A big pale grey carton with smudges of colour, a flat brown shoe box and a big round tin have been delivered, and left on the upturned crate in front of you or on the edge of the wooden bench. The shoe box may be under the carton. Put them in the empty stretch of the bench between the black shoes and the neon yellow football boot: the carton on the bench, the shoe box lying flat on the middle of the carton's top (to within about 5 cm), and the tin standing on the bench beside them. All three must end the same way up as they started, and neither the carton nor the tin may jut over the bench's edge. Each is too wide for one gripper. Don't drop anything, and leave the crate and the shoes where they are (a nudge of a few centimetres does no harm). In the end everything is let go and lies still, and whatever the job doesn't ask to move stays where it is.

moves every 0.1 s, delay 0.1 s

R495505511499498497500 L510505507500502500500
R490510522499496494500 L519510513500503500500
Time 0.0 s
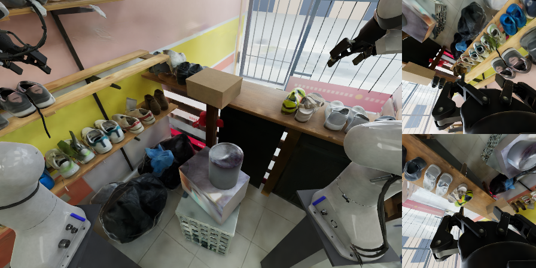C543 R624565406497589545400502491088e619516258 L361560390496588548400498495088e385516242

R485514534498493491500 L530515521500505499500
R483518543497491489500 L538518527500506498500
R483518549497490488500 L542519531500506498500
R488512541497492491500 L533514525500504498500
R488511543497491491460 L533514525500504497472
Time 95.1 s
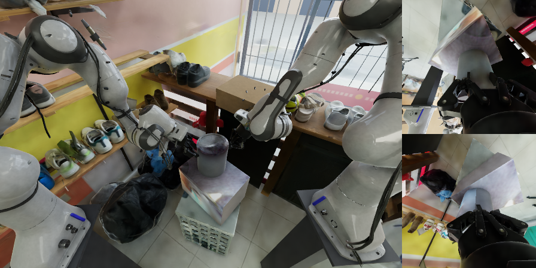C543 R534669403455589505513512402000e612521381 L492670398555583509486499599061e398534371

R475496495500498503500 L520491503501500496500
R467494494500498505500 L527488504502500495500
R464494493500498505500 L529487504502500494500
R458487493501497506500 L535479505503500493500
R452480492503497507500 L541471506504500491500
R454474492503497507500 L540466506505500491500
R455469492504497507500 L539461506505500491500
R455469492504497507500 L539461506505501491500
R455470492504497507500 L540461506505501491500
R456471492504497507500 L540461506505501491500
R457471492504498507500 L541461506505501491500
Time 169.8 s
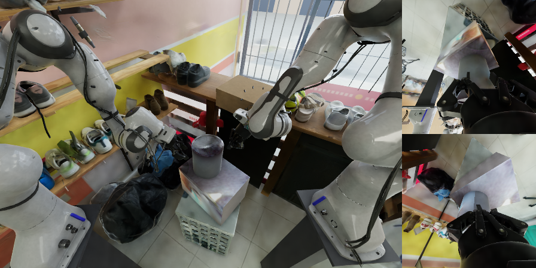C543 R533667401456590502516510402000e612520380 L480670395554584509485499599067e391531371

R486498496 L522501502501501500516
R489498498 L520502503501500500507
R493498500 L516503503
R495498501 L514503503
R494497500 L513503503
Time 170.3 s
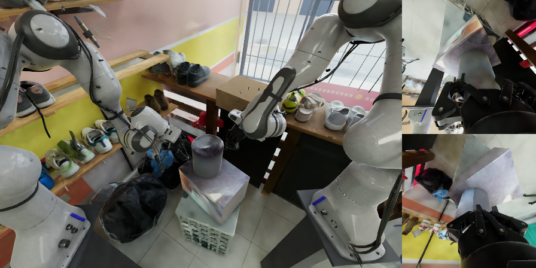C543 R528668399457590501514508401000e608520379 L486670395554583509486498599088e395531371

R492497500501499500500 L512503503500500499500
R489496499 L513502503
R487496498501499502500 L513502503500499498500
R487496498 L512503502
R487496498 L510503501
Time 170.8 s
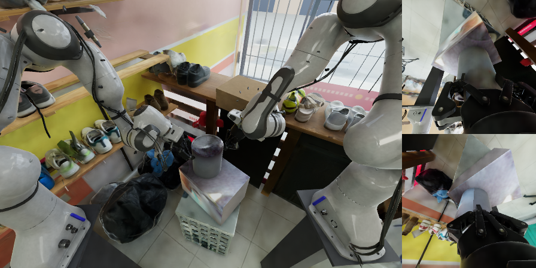C543 R528668399458591501514508401000e607519379 L488669396555583510486497599088e396532371

R487496498 L509503501
R487496498 L509503501
R487496498 L509503500
R487496498 L509503500
R487496498 L508503500
R487496498 L508503500
R487496498 L508502500
R487496498 L508502500
R487496498 L508502500
R487496498 L508502499
R487495498 L508502499
R487495498 L508502499
R487495498 L508502499
R487495498 L508502499
R479492498500499503500 L515498500500500498500
R472489498501498504500 L522494500500500496500
R465487497501498505500 L530489501501500495500
R457485496501498506500 L537485502502500493500
R452484495501497507500 L542483503502501492500
R447482494501497508500 L548480504503501491500
R444482494501497508500 L550478505503501491500
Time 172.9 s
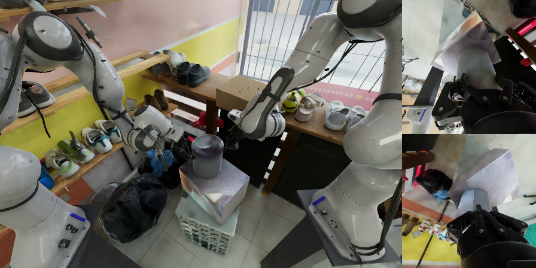C543 R528668400458591501514507401000e607519379 L489669396555583510486497599088e396532371

R441481493501496509500 L553477505503501490500
R440480493501496509500 L554476505503501490500
R439480493501496509500 L555476505503501490500
R437480493501496510500 L557475506504501489500
R436479492502496510500 L558474506504501489500
R434479492502496510500 L559474506504501489500
R433479492502496510500 L560473506504501489500
R432478492502496511500 L562472506504501488500
R430478491502496511500 L563471507504501488500
R429478491502496511500 L564471507504501488500
R428477491502496511500 L566470507504501488500
R426477491502496512500 L567469507504501487500
R425477491502496512500 L568469508505501487500
R424476490502495512500 L569468508505501487500
R422476490502495512500 L571467508505501487500
R421475490502495512500 L572467508505501486500
R420475490502495513500 L573466508505501486500
R418475490502495513500 L575465509505501486500
R417474489502495513500 L576464509505501486500
R415474489502495513500 L577464509505501485500
R414474489502495513500 L578463509506501485500
R413473489502495514500 L580462510506501485500
R411473488502495514500 L581462510506501485500
R410473488502495514500 L582461510506501484500
R409472488502495514500 L584460510506501484500
R407472488502494515500 L585459510506501484500
R406472488502494515500 L586459511506501484500
R423476490502495512500 L569468508505501487500
R441480493501497509500 L552478505503501490500
R459485496501497507500 L534487502502500494500
R476489498501498504500 L516497499500500497500
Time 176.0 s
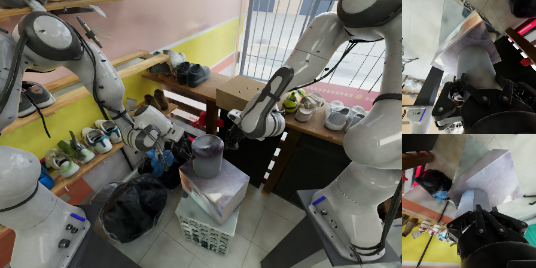C543 R528668400459591501514507401000e606519378 L489669396555583510486497599088e396532371

R492492501501499503500 L500501497499500499500
R509494503501499502500 L484506494498500500500
R514471504 L479483493
R519449504 L475460493
R519426502 L477432495
R519412499 L477413495
R520407496502499496500 L476404494500500504500
R522410493502499494500 L474404491501500506500
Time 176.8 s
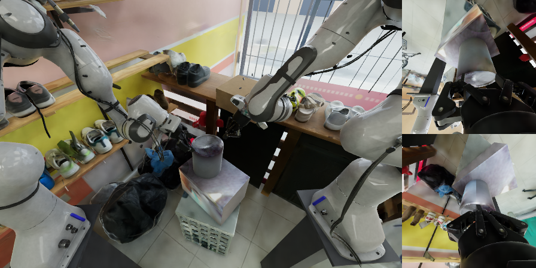C543 R527646403453588500513507401000e621509368 L489652397560580508486501599088e385523366

R524415493502499494500e553465419 L471412490501500507500
R524414496502500494500e559478426 L470420490501499508500
R522434499502500495500e549487445 L470453491501499508500
R520453503503501497500e538494461 L472482493501499508500
R516472505503501499500 L477504493501499506500
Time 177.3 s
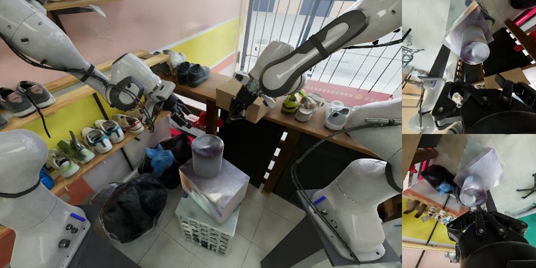C543 R529620400457590499515506401000e634498347 L488617396559580508487500599088e368506348

R511487505 L482510493500499505500
R508495502 L485509495500499504500
R506497502 L486507498501499504500
R505498501 L487506499501499504500
R504498501 L491504500501499503500
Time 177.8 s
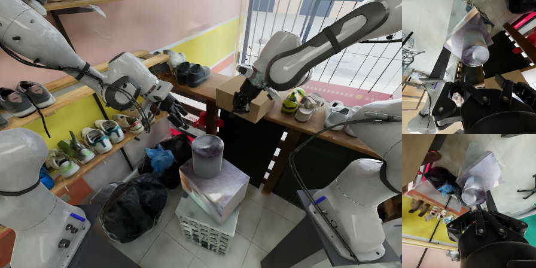C543 R532615401458591501514507401000e639497342 L485618394557582508487500599088e366505345

R502498501 L495502500
hold
hold
hold
hold
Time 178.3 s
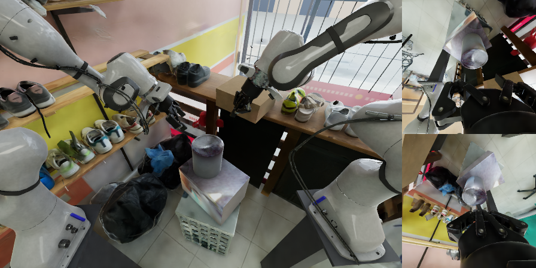C543 R533615401457590501514508401000e641497341 L482619394555583509486498599088e367503343

hold
hold
R499516500 L501514500
R499531500 L502529500
R498535501 L503533500
R498542503 L506539499
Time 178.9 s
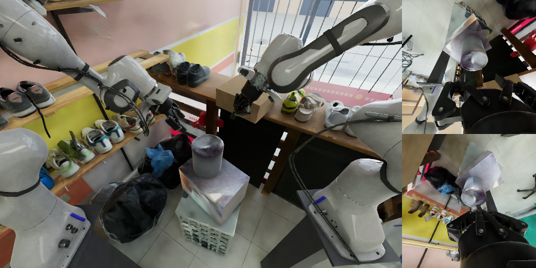C543 R533618400457590500514507401000e639498344 L481623395553584509485499599088e369504345

R497545505 L508542499
R498549506 L508547500501502497500
R499538507503499499500 L508539500501502497500
R499538507503499499500 L508541501501503497500
R499540509503500499500 L508545502501503498500
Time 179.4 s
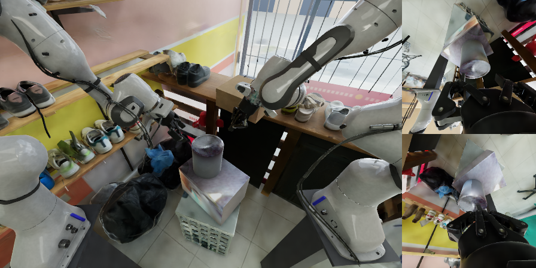C543 R532634398457590499514505401000e629500355 L481637394553584510484499599088e378508352

R499545509503500500500 L508551502501502498500
R497535508 L509544501500502498500
R495537508 L509547501500502498500
R496538509 L507547502
R496539509 L505548503
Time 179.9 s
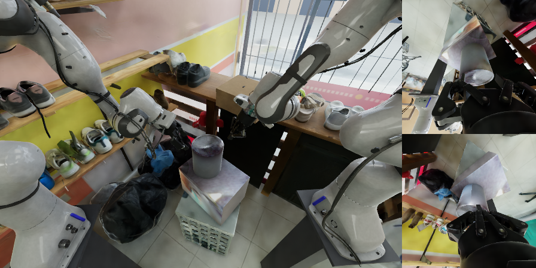C543 R533647398458591500514507401000e621505364 L482649394554584509484499599088e384515360

R495537508 L505546501
R496527508 L505536501
R496523509 L505532501
R498520509 L504529501
R498519509 L503528501
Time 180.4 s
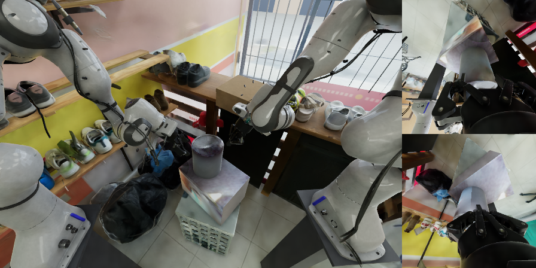C543 R532659398457590499514506401000e615512373 L483661394555583508485500599088e388524367

R499518509 L502526500
R499516509 L502525500
R499515509 L501524500
R500515509 L501524500
R500515508 L500524500
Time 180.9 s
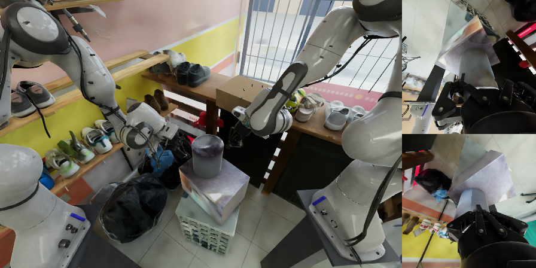C543 R531663398457590499514506401000e613516377 L483666395555583508485500599088e390528370

R500512508 L500522499
R500509508 L500519499
R500507509503500499500 L500516499
R501505509503500499500 L500514499
R500504507 L499513499
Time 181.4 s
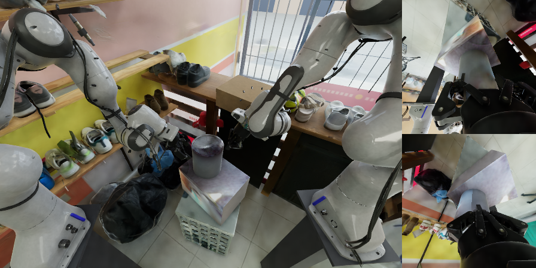C543 R531666399457590500514506401000e612518379 L483668395555583508485500599088e391531371

R500502504 L500512498
R500501502 L501508499
L501504500
hold
hold
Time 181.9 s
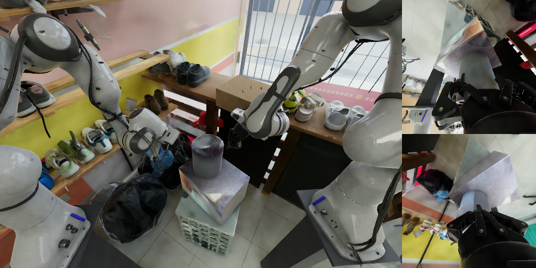C543 R531667400457591501514508401000e610519379 L483672394555583509486499599088e393533372

L499499501
L498499500
L498499499
L499499499
L499499499
L499499499
L499499499
L499499499
R496500499 L505498500
R492501499 L510498500
R488501499 L514497501500500499500
R487501500 L517497501
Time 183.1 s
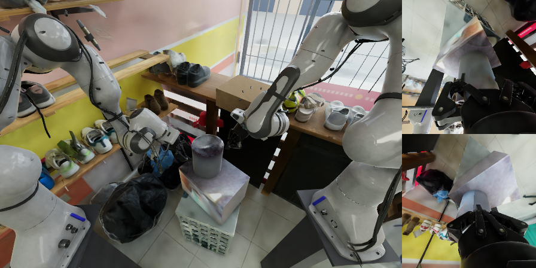C543 R531667400458591501514508401000e610519379 L484672395555583509486499599088e393533372

R488501501 L517497502
R492501501 L514499501
R493502502 L513499501
R492501501 L513500501
R489501501 L514500501
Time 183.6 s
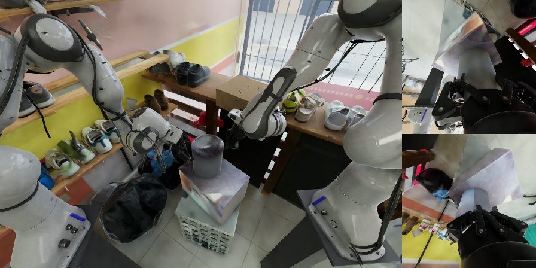C543 R528667400458591501515508401000e607519379 L488671395556583510486497599088e396533371

R489501501 L513500501
R489500500 L511501500
R489499500 L511501500
R489499500 L510501499
R489499500 L510501499
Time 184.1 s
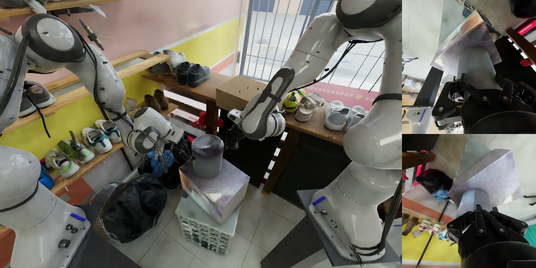C543 R528668400458591501514508401000e606519379 L489670396556583510486497599088e397533371

R489499500 L510501499
R489498499 L510501499
R489498499 L510501498
R489498499 L509500497
R489498499 L509500497
R489498499 L509500497
R489498499 L509500497
R489498499 L509500497
R489498499 L509500497
R481496497500499503500 L517497498500501497500
R473494494499499504500 L524493498500501496500
R463490492500498505500 L533488499501501494500
R453487490500498507500 L543484500501501493500
R444482489500498509500 L552476502502501491500
R435478488500497510500 L561469503503501489500
R433474489501497511500 L563464504504501488500
R431470491502497511500 L565459506505501487500
R430466492503497511500 L566454507505501487500
R428463494503497512500 L568449509506501486500
R428459494504497512500 L568446509506501486500
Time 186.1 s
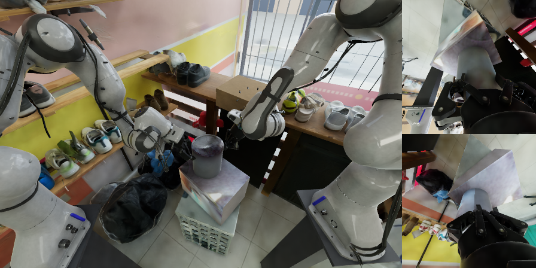C543 R528668400458591502514508401000e606519379 L489670396555583510486498599088e397533371

R429455494504497512500 L568442508506501486500
R429452493503497512500 L568439508506501486500
R429450492503497512500 L568436506506501486500
R430449488502497512500 L569435503505501486500
R431450485502496511500 L570435499504501486500
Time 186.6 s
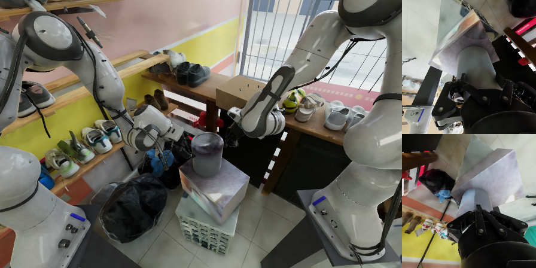C543 R528666403458591504513510401000e607518378 L489668398555582512485496599088e396532370

R435454480501496511500 L574438495504501486500
R438457477501496511500 L577441492504501486500
R446461470501496511500 L585443485504501486500
R453464465501496511500 L592445480504501486500
R462465458501496511500 L601445473504501485500
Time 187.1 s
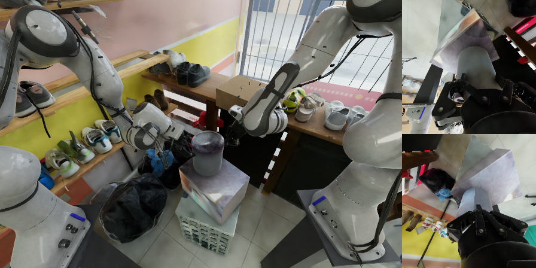C543 R529663401458590503514510401000e609515376 L490665396555583512485496599088e397529369

R468466453501496511500 L607444469505501485500
R469466454502495512500 L608443469505500485500
R469467457502494512500 L607443472505500484500
R461467466503494512500 L599442480506500484500
R453467474503494513500 L591443489506500484500
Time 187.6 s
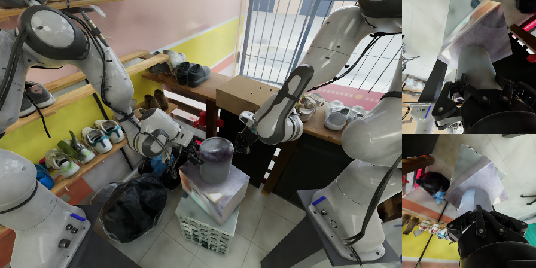C543 R539663388458591502513508401000e614513374 L500665384555583510486498599088e407528365

R440466487504495513500 L579444502506500485500
R430465496504495513500e489500499 L569445511506500485500
R417464507504495513500 L556447522506500485500
R407464515504495513500 L546448529506500486500
R398464522503495512500 L537450536506500486500
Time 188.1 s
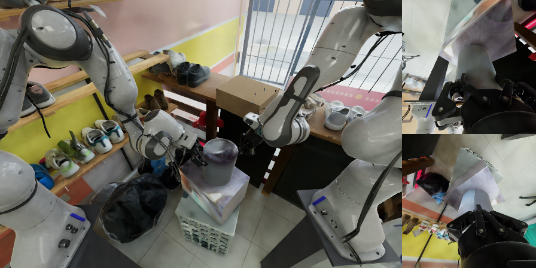C543 R543663386458591502513509401000e615512373 L504664382556582510486497599089e410528363

R390465524502496511500 L530453539505501486500
R390466520501496511500 L529454536505502487500
R393468514501496511500 L531455531505503487500
R403471504500497511500 L541456522505503487500
R500500500500500500500 L500500500500500500500
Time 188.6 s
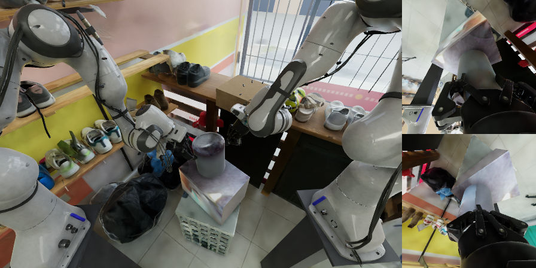C543 R528659400456590505514513402000e610513373 L489668393552585512481498598088e401528367

R500500500500500500500 L500500500500500500500
R497498499 L498500501
R492496498 L492503500
R492496498 L492503500
R492496498 L492503500
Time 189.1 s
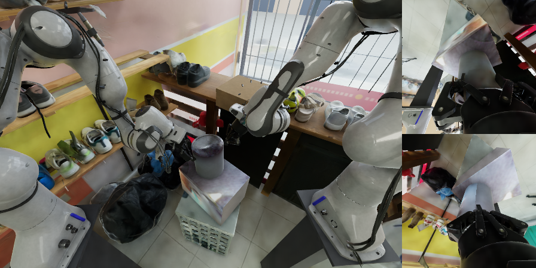C543 R528659400456590505514513402000e609513374 L489669393551585511482498598088e401529367

R492496498 L493503500
R495499498 L494503500
R499502498 L495503500
R503506499 L496502499
R507510499 L496501498
R512511499498499500500 L496503499500501499500
R513510497496499499500 L495505500500503498500
